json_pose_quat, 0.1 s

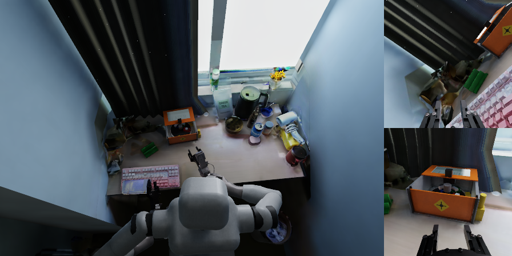R 449 16 95, 91 34 -24, 35 -94 0, 44. L 243 258 126, 98 12 17, 21 -56 -81, 33. Camera -105 27 1335, 50 -1 -87, -5 -100 -2
{"right": {"position": [0.449, 0.016, 0.095], "rotation": [0.109, -0.776, -0.139, -0.605], "gripper": 0.044}, "left": {"position": [0.243, 0.258, 0.126], "rotation": [0.393, -0.591, 0.261, -0.654], "gripper": 0.033}}

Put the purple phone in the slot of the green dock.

{"right": {"position": [0.448, 0.016, 0.095], "rotation": [0.110, -0.776, -0.140, -0.605]}, "left": {"position": [0.200, 0.289, 0.113], "rotation": [0.416, -0.567, 0.283, -0.652], "gripper": 0.034}}
